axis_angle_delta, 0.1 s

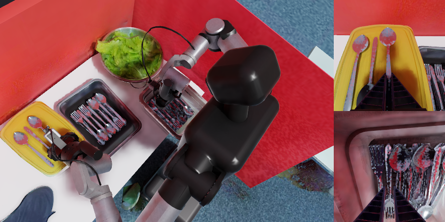R 232 -83 75, -1 0 -100, -6 -100 0, 19. L 458 384 164, 80 2 -60, 3 -100 0, 12. Camera 117 422 1176, 7 -41 -91, -75 -62 22

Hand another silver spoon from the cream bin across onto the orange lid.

right position: -0.1 0.1 -1.4; rotation: 0.12 -0.99 -0.07 0.1; gripper: 1.8
left position: 0.0 -0.1 -0.9; rotation: 0.00 -0.72 -0.70 0.2; gripper: 0.0
